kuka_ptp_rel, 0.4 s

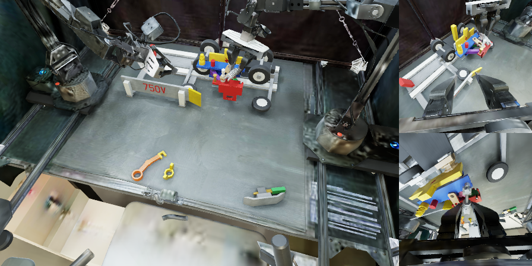R joints -26 3 13 14 72 85, 112 -106 152, -18 12 -98, -42 -91 -4, 19. L joints -17 -11 41 68 51 -104, 50 96 181, 58 -59 -57, -71 -71 0, 45. Camera -563 -161 708, 57 15 -81, 25 -97 -1

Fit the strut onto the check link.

R: PTP_REL {A1 -2.17, A2 0.35, A3 -0.34, A4 0.17, A5 0.42, A6 -1.84}
R: GRIP(7.6)
L: GRIP(44.7)
